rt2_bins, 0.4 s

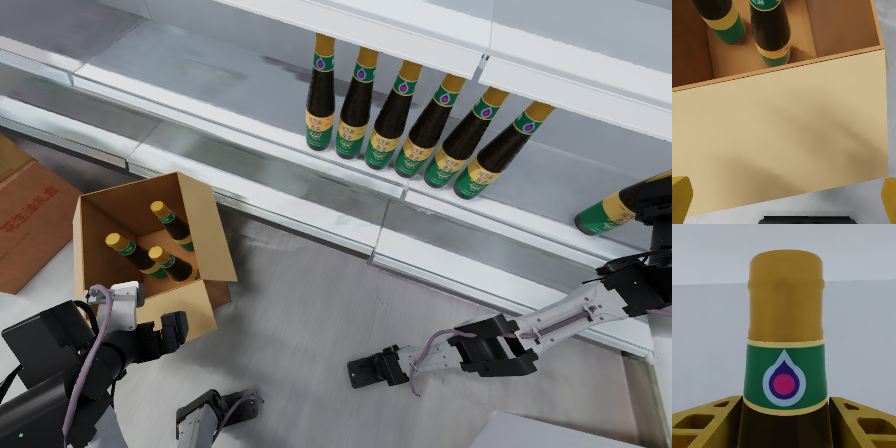R 191 -704 594, 80 -50 32, -52 -85 -1, 41. L 194 271 323, 48 0 -88, 0 -100 1, 94. Camera 65 -6 905, 43 -20 -88, -23 -97 11

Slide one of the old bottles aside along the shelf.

0 129 122 118 133 130 129 255 128 128 128 128 128 128 0
